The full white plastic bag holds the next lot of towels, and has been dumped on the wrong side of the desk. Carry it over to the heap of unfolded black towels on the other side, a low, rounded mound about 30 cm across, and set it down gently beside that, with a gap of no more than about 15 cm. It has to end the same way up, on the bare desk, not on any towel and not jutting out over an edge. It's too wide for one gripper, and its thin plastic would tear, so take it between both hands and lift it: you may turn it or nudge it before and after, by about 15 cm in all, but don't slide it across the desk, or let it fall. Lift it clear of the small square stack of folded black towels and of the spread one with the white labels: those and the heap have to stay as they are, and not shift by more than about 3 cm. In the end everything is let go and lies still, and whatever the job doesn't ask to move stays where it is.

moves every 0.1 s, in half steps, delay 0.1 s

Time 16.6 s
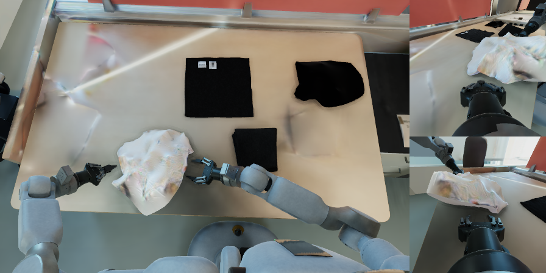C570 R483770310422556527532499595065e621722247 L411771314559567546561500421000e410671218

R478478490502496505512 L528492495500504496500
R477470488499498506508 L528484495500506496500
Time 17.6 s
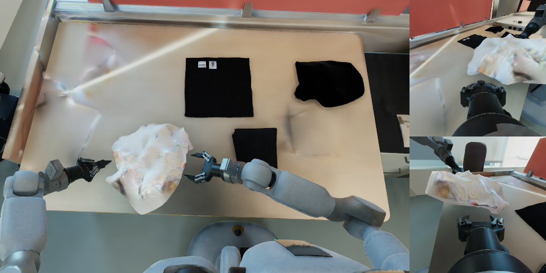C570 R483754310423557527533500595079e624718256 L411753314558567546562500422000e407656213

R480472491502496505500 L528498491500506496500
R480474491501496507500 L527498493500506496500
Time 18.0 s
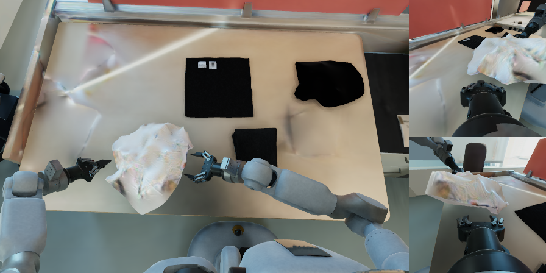C570 R483753311423557527532499595080e625716257 L411752314558567546562500422000e407656212

R478472490501498507500 L525496494500506496500
R478472490501498507500 L525496494500506496500
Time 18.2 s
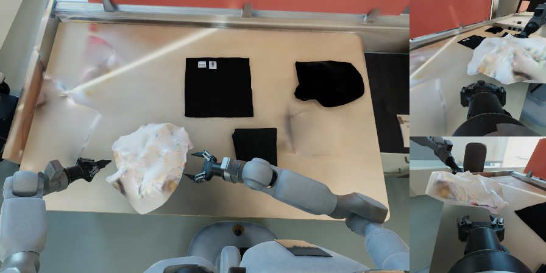C570 R483753311423557527532499595080e625716257 L412752314559567546562500421000e407655212

R478472490501498507500 L525496494500506496500
R478472490501496507500 L525496494500506496500
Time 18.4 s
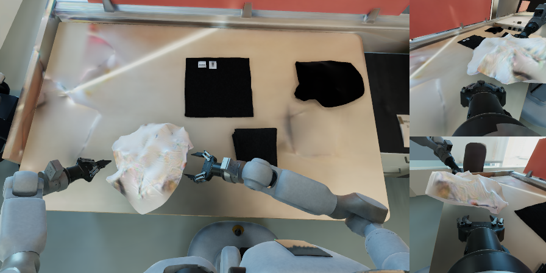C570 R483753311423557527532499595080e625716257 L412752314559567546562500421000e407655212

R478472490501496507500 L525496494498506495500
R478472490501496507500 L525496494498506495500
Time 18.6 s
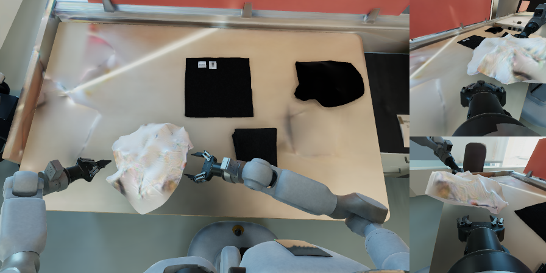C570 R483753311423557527532499595080e625716257 L412752314559567546562500421000e407655212

R478472490501498507500 L525494494500506496500
R478472490501498507500 L525494494500506496500
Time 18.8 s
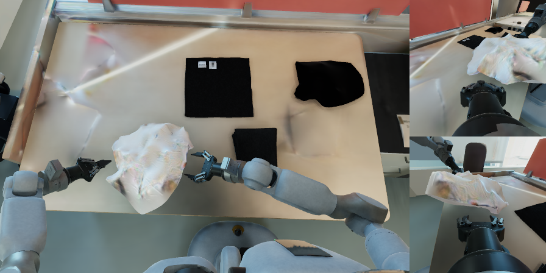C570 R483753311423557527532499595080e625716257 L412752314559567546562500421000e407655213

R478472490501496507500 L525496494500506496500
R478474490501496507500 L525498494499506497500
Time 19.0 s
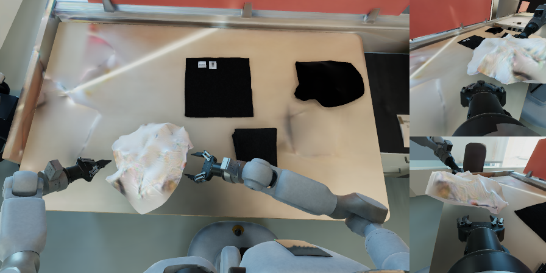C570 R483753311423557527532499595080e625716257 L412752314559566546562500421000e407655212

R478474490501496507500 L525496494499506497500
R492464490501496507500 L538486493499506497500
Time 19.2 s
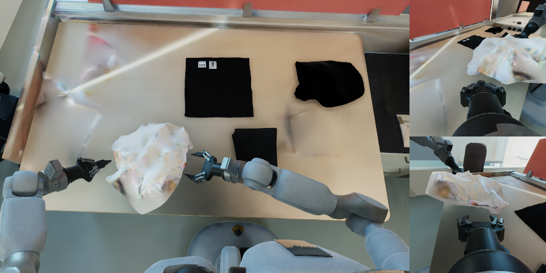C570 R483753311422557527532499595080e625716257 L411752314559567546562500421000e407655212

R503454488501496507500 L550476492500504496500
R524444491500496504500 L572466495500506496500
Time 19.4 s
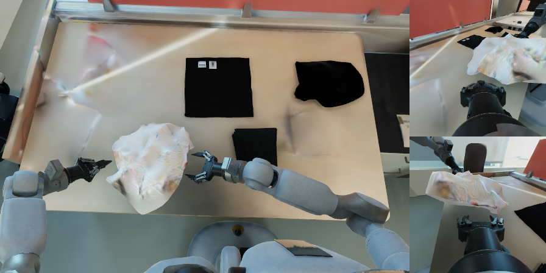C570 R485752310422557526532499595080e626716257 L413751314558567546562500421000e407656210

R539440491e557462525 L587462497499506497500
R523450493502496505500e549460533 L575470499499506497500
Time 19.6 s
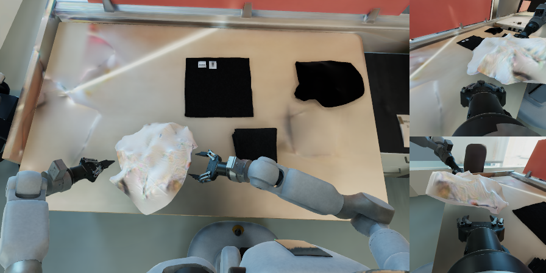C570 R489749310422558526532500595080e630714258 L417748313558568546562499422000e408657206

R527458494505496504500 L578474498499506497500
R538458489502496505500 L588476494499506497500
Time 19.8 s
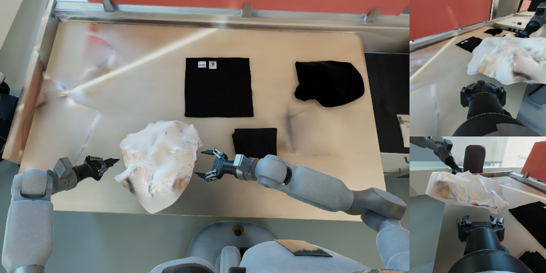C570 R494747311423558526532499595080e636710260 L422746314557568546563500422000e409658203

R551454490500496504500e565456507 L603470496500508496500
R524460491500496504500e544458520 L579478496500508496500
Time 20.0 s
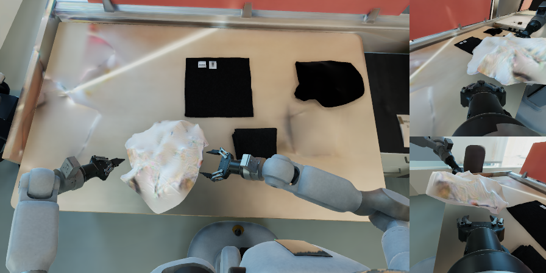C570 R500745311423558526532500595080e642707260 L428745314557569545563499422000e409658200

R524464491502496505500 L579480494501506498500
R537466486502496505500 L592482491
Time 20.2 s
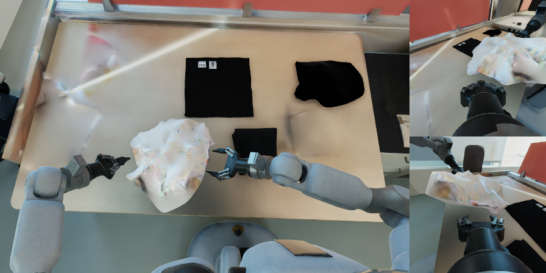C570 R505743311423559526532500595080e647703261 L433743314556569546563500422000e410659198

R553464489e563448497 L607476491499508497500
R524466491502496505500e541452512 L579480494500508496500
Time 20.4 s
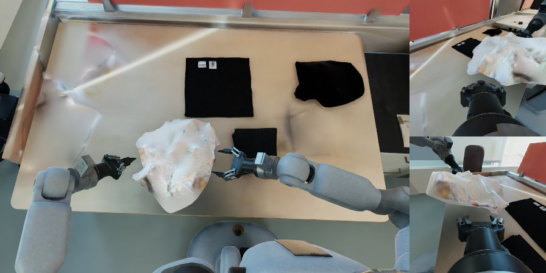C570 R511743311424559526532500595080e652699260 L439742314555570546564500423000e411659196

R526468492502496505500 L580482492500508496500
R539468487500496504500 L593484489497506497500
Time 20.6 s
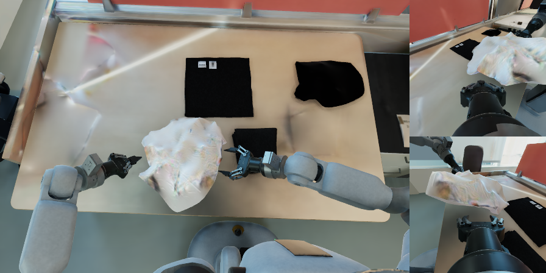C570 R516741311424559526532499595080e657694260 L444741315555570546563500423000e411659196

R555468490 L608482489497506497500e505512494
R524470491500496504500e533456500 L579484490498506495500e504512495
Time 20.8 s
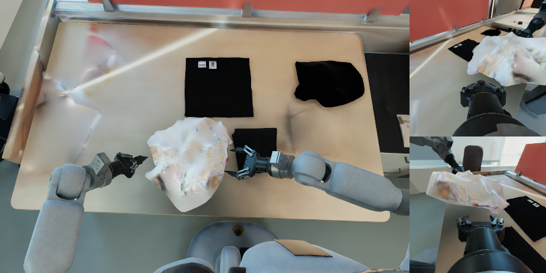C570 R522741311424560526531499595080e662691258 L450740314555571545564500423000e411660195

R524472491500496504500e532454501 L581484490500506496500
R539470491503494503500 L594484490499506497500
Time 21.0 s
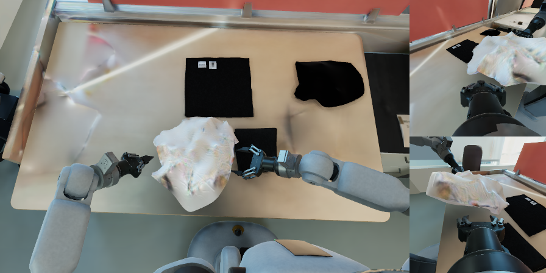C570 R527740311424560525532500595080e666686257 L455740315554571545564500423000e411661195

R555474490 L612480489497508497500
R525476489 L582482489498508495500
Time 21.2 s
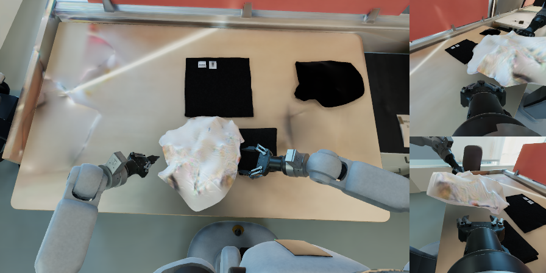C570 R533739312424560525531499595080e670682255 L462740315553572545565500424000e411661195

R523476488500496504505 L582482489500508496500
R536472488500496504505 L595486488498504495500
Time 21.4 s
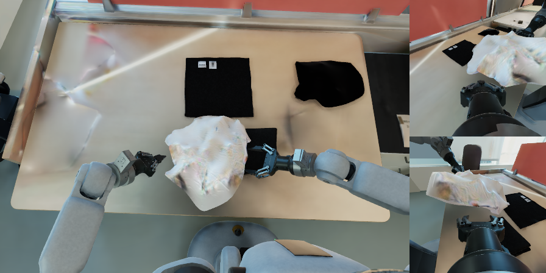C570 R538739312425561525531499595081e674679252 L466739315553573544564500423000e411661196

R553474493e537452466 L613480487498506495500
R524476491502496505500e520466485 L581482486500508496500
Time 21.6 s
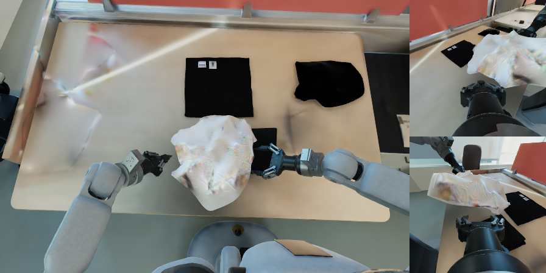C570 R544738312425561525531500595084e677675249 L473738315552573545565500424000e411661198

R524478491501496503500 L581484486500508496500
R536478488500494504500 L594486485497506497500e485474544
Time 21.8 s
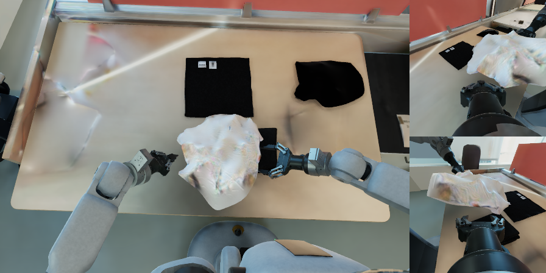C570 R549737312425561525531499595085e679671246 L478738315552573545565500424000e410660200

R552478491500496504500 L610482484497506497500e481464557
R552480491499496502500 L609484481497506497500
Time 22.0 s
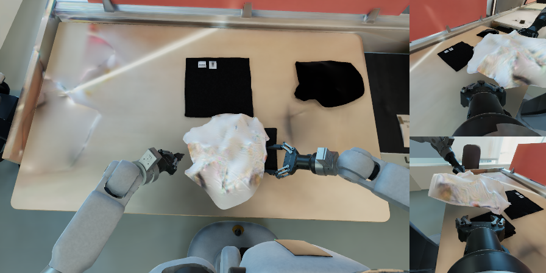C570 R556737312425562525531499595086e682668242 L485737316551574545566500425000e408658204

R552480493 L608484479496506494500
R551478494501494503500 L607482482498508495500
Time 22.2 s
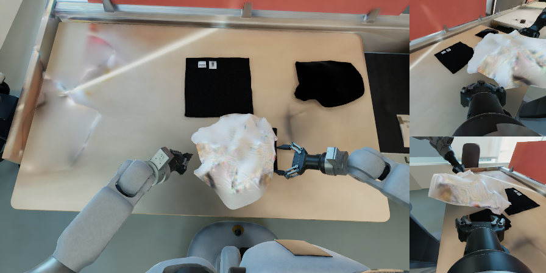C570 R563737312426563524531500595086e684664238 L492737316550575544566500425000e407655211

R552480493501494503500 L605482481497508497500e493432604
R551478494 L604482483497506497500
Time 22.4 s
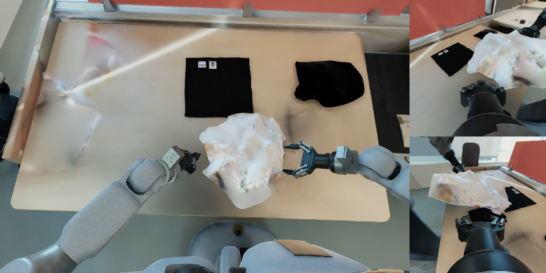C570 R571736312426563524531500595086e686661234 L500737316549575544567500425000e406650220

R551480494 L602484482497506497500
R550482492 L601486480497506497500
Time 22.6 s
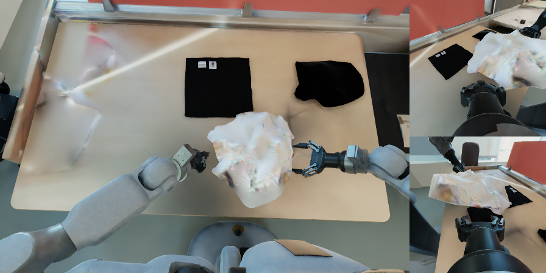C570 R578736312427564524531499595086e687658230 L508736317549576544567500426000e406641233

R550484492501496503500 L601486480497506497500
R549484494 L600486482497506497500
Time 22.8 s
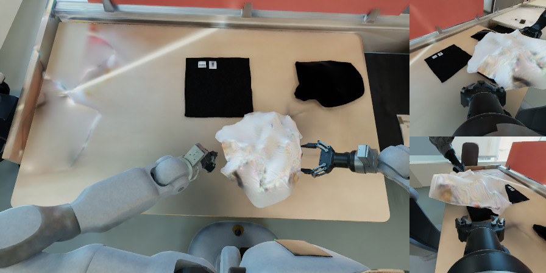C570 R586735312427564524531499595086e688655226 L515736317548576543567500426000e410633246

R550482496501496503500e503492473 L599484485499506497500
R550484496 L599484485499504497500
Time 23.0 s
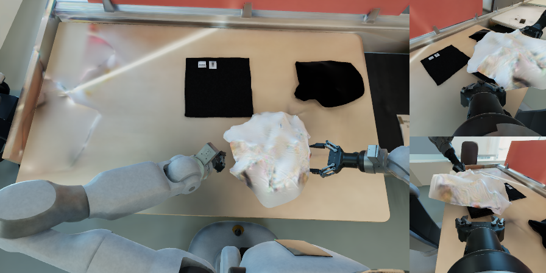C570 R593735312428565524531499595086e689653223 L523736316547577543567500426000e415628257

R550486496499494502500 L599484485497504497500
R551488494 L601486486498506495500
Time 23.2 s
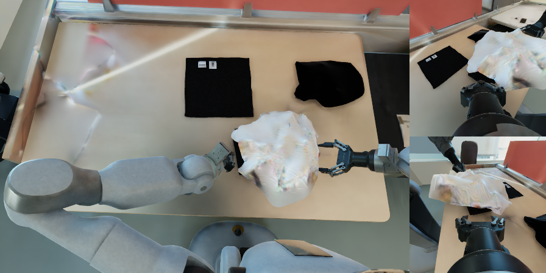C570 R601735313428565524530499595086e689652220 L530735316546578542568500427000e421626268

R550486501 L597484493500506496500
R549486498 L596484495e577490578
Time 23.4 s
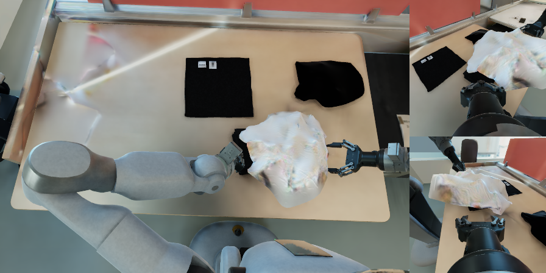C570 R609735313428566523530500595086e690650218 L538735316546579541568499426000e428625276

R521486498 L566484495
R521488498501496503504 L566484495500502496500
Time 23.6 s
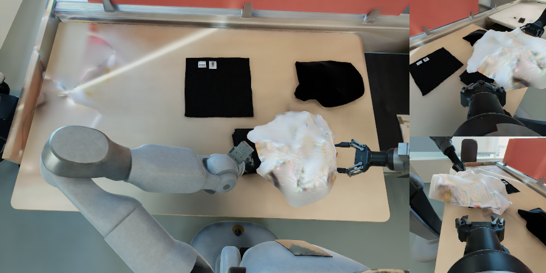C570 R615735313429566523530499595086e690649217 L544735316546579541567499426000e434624283

R533488500 L580488497
R552490501 L599482499500504496500
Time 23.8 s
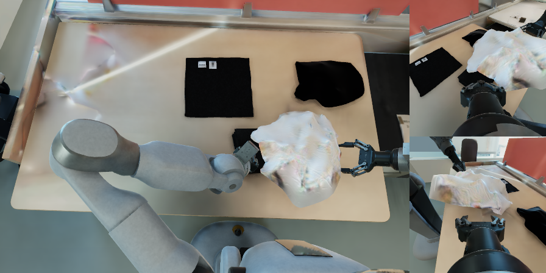C570 R619734313429566522529499596088e690649216 L549735316544580541568499427000e439624287

R523490502 L567484497
R523490504501498503500 L569484498
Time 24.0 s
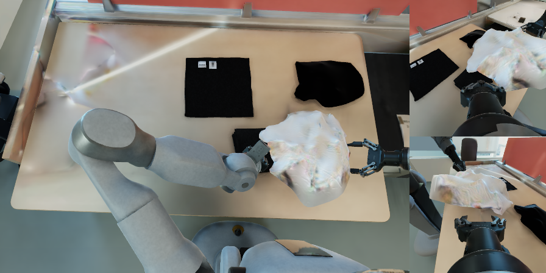C570 R626735313429567522529499596090e690648215 L556735316544580540568499427000e446624292

R534490502 L582490498499500497500
R551492503501498503500 L600488497
